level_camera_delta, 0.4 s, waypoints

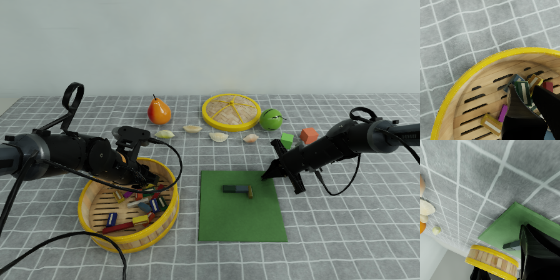R 153 488 379, -60 79 9, 31 34 -89, 0. L -172 456 348, 12 90 41, 95 0 -30, 27. Camera 507, 0 68 73, 100 0 0

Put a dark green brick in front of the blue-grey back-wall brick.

L500500500500500500485
